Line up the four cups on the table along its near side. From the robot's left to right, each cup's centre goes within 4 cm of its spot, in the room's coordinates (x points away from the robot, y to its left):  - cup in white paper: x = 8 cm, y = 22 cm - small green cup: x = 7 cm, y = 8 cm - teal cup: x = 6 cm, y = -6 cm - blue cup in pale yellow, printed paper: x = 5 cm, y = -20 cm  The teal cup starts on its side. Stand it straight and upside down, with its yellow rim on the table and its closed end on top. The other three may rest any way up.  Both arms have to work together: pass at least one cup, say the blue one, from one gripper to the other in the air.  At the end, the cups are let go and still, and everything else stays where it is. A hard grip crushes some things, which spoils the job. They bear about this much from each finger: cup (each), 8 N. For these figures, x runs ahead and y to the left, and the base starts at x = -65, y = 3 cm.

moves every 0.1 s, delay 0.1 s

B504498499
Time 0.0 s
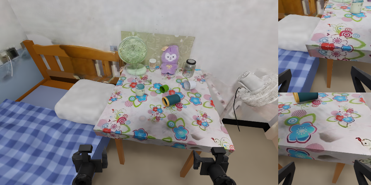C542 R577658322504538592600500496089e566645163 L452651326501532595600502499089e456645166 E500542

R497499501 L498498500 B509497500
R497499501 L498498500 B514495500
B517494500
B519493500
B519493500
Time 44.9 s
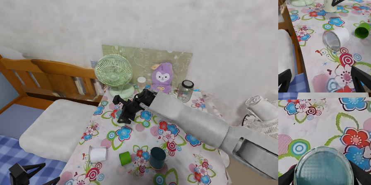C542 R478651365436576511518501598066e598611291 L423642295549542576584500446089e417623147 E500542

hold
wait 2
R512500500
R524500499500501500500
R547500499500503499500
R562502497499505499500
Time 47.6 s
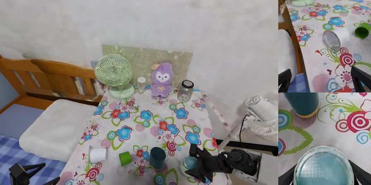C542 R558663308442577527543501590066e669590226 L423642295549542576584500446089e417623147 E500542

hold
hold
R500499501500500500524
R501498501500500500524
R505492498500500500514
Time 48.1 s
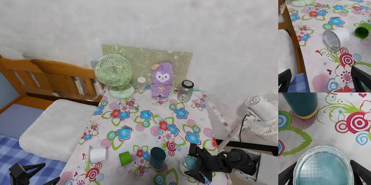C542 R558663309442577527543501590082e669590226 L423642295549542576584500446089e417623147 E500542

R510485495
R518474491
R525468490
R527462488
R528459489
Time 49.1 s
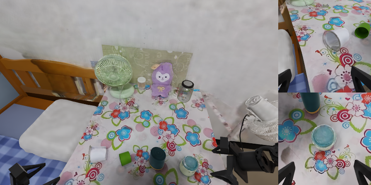C542 R575638301443578527543501590089e678560214 L423642295549542576584500446089e417623147 E500542

R500495499
R498498499
R498498499
R498498499
R498499499
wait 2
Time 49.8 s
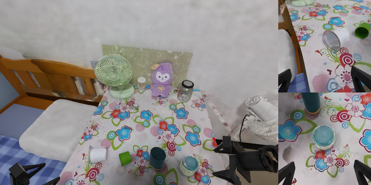C542 R575636301443577527543501590089e678557213 L423642295549542576584500446089e417623147 E500542

hold
hold
hold
hold
hold
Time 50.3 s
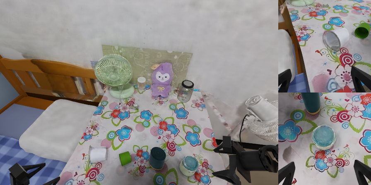C542 R575636301442577527543501590089e678557213 L423642295549542576584500446089e417623147 E500542

hold
hold
hold
hold
hold
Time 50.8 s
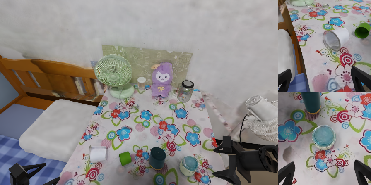C542 R575636301442577527543501590089e678557213 L423642295549542576584500446089e417623147 E500542

done
